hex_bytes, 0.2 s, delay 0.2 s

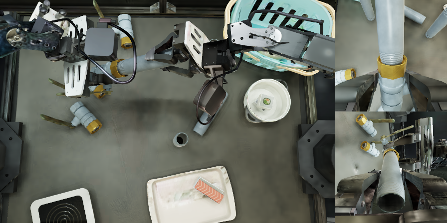R -16 495 178, -86 50 0, -50 -86 13, 33. L -108 556 176, 57 82 -1, -2 0 -100, 37. Camera 734, 2 99 15, 100 -2 0

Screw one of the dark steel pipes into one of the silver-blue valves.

7FC8028027F47F4D17FFF80080780780F8E2807FFF
